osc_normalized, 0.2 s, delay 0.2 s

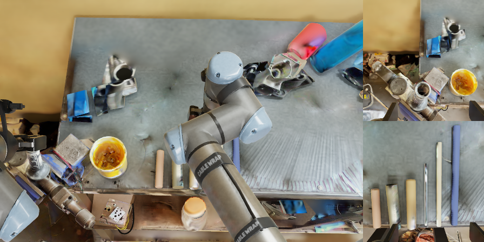R 505 -134 223, 0 0 -100, 0 -100 0, 87. L 377 317 421, 48 2 -88, 2 -100 -1, 88. Camera -7 -52 1349, 43 1 -90, 2 -100 0

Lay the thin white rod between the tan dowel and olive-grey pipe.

done
